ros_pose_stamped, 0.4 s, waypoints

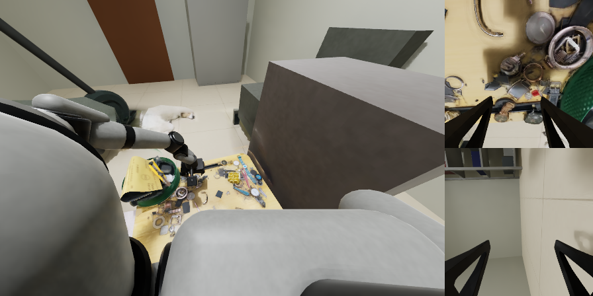R -250 -452 -122, -99 -1 -11, 11 -1 -99, 89. L 420 199 64, 2 0 -100, -18 98 0, 64. Base. Camera 64 59 629, 70 -1 -71, 0 -100 1
right_pose: {position: {x: -0.2497, y: -0.4517, z: -0.1222}, orientation: {x: -0.527, y: -0.525, z: 0.476, w: 0.469}}
right_gripper: {position: 0.0892}
left_pose: {position: {x: 0.4201, y: 0.1993, z: 0.0643}, orientation: {x: -0.092, y: 0.996, z: 0.001, w: 0.009}}
left_gripper: {position: 0.0643}
base: {forward: 0.0000, left: 0.0000, turn_left: 0.000}

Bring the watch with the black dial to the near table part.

right_pose: {position: {x: -0.2499, y: -0.4517, z: -0.1221}, orientation: {x: -0.527, y: -0.525, z: 0.476, w: 0.469}}
left_pose: {position: {x: 0.5153, y: 0.2554, z: 0.0511}, orientation: {x: 0.041, y: 0.999, z: 0.001, w: 0.008}}
left_gripper: {position: 0.0648}
base: {forward: -0.0001, left: 0.0000, turn_left: 0.000}
